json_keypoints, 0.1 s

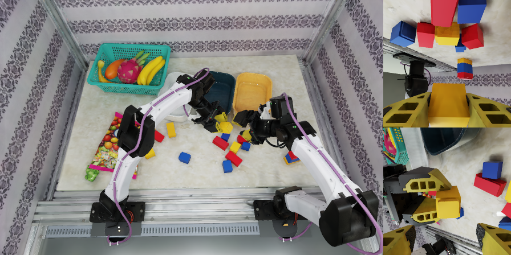R 256 -148 178, 38 68 -62, -33 -53 -78, 61. L 286 -94 132, -39 -66 -65, 87 -50 -2, 31. Camera -164 10 939, 49 1 -87, -1 -100 -2
{"right": {"points": [209.5, -229.5, 253.1, 268.9, -126.2, 210.0, 242.4, -169.6, 146.4]}, "left": {"points": [333.1, -15.5, 209.4, 308.2, -106.9, 131.5, 264.1, -81.4, 132.3]}}

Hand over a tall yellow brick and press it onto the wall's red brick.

{"right": {"points": [214.4, -226.8, 248.9, 275.3, -122.9, 209.2, 250.9, -166.0, 143.7]}, "left": {"points": [333.2, -15.5, 209.6, 294.9, -99.2, 131.9, 277.6, -89.2, 132.2]}}
